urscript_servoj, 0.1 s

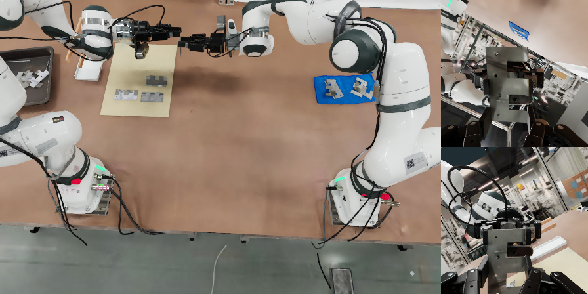R joints 25 52 24 -86 110 128 -121, 503 174 212, -2 100 0, 87 1 -48, 51. L joints 23 28 -34 -125 -90 109 -58, 521 186 246, 5 -100 -1, 87 5 -48, 51. Camera -285 1 1067, 37 0 -93, 4 -100 2
servoj([0.4292, 0.9046, 0.4158, -1.4974, 1.9265, 2.2312, -2.1126]) # right
rq_move(109) # right
servoj([0.4063, 0.4854, -0.5993, -2.1873, -1.5719, 1.9066, -1.0106]) # left
rq_move(108) # left

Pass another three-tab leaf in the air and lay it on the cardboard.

rq_move(74) # right
servoj([0.4057, 0.4872, -0.5989, -2.1859, -1.5698, 1.9053, -1.0108]) # left
rq_move(163) # left
